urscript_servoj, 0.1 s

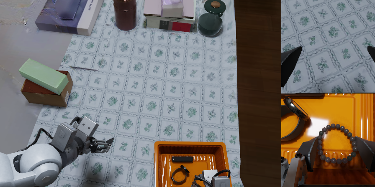R joints -31 30 -57 122 85 -10 55, 333 -172 21, 50 9 -86, 18 -98 1, 58. L joints 0 -10 68 -130 -81 15 -30, 419 199 172, 64 -30 -71, -43 -91 0, 98. Camera 92 20 1015, 50 7 -86, 14 -99 0
servoj([-0.5421, 0.5216, -0.9955, 2.1210, 1.4849, -0.1785, 0.9655]) # right
rq_move(106) # right
servoj([-0.0036, -0.1801, 1.1873, -2.2699, -1.4109, 0.2703, -0.5242]) # left
rq_move(1) # left

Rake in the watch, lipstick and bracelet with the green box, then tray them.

rq_move(55) # right
rq_move(0) # left
